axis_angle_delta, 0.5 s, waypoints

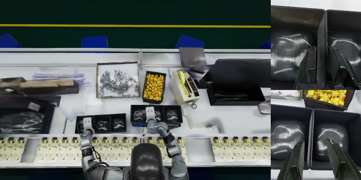R 359 -37 153, 69 3 -72, 10 -99 6, 32. L 312 343 54, 69 2 -72, 11 -99 8, 17. Camera 17 56 1131, 47 0 -88, 3 -100 1

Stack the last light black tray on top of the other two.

right position: -6.7 -11.3 4.4; rotation: 0.31 -0.50 0.81 23.8; gripper: 3.2
left position: 1.0 -0.2 4.2; rotation: 0.18 0.00 -0.98 0.7; gripper: 0.0
